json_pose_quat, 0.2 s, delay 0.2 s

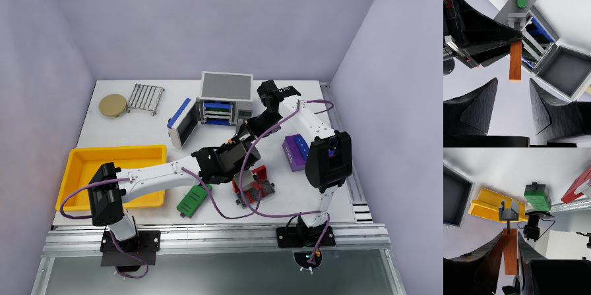R 306 -79 166, -9 52 -85, -85 -48 -21, 18. L 267 -48 221, 70 -29 -65, -27 74 -61, 46. Camera -168 7 956, 49 -2 -87, -3 -100 1
{"right": {"position": [0.306, -0.079, 0.166], "rotation": [0.216, -0.845, 0.460, 0.170], "gripper": 0.018}, "left": {"position": [0.267, -0.048, 0.221], "rotation": [0.327, -0.249, 0.875, -0.257], "gripper": 0.046}}

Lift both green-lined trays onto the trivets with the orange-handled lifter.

{"right": {"gripper": 0.000}, "left": {"position": [0.276, -0.056, 0.201], "rotation": [0.314, -0.244, 0.881, -0.256], "gripper": 0.047}}
